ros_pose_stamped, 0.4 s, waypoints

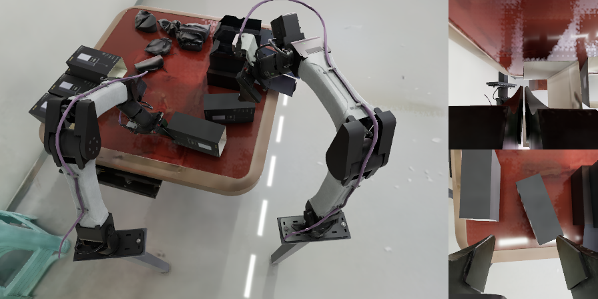R 381 -131 249, 32 71 -63, 92 -39 3, 87. L 332 125 71, -19 -47 -86, 91 -41 2, 2. Camera -166 -35 861, 48 -2 -88, -8 -100 -2
right_pose: {position: {x: 0.3809, y: -0.1307, z: 0.2494}, orientation: {x: -0.748, y: -0.505, z: -0.368, w: 0.225}}
right_gripper: {position: 0.0870}
left_pose: {position: {x: 0.3323, y: 0.1250, z: 0.0714}, orientation: {x: 0.812, y: 0.521, z: -0.214, w: 0.152}}
left_gripper: {position: 0.0018}

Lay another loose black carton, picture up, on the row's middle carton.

right_pose: {position: {x: 0.4473, y: -0.0753, z: 0.1460}, orientation: {x: -0.669, y: -0.665, z: -0.252, w: 0.215}}
left_pose: {position: {x: 0.3687, y: 0.1763, z: 0.1728}, orientation: {x: 0.897, y: 0.415, z: -0.004, w: 0.153}}
left_gripper: {position: 0.0000}
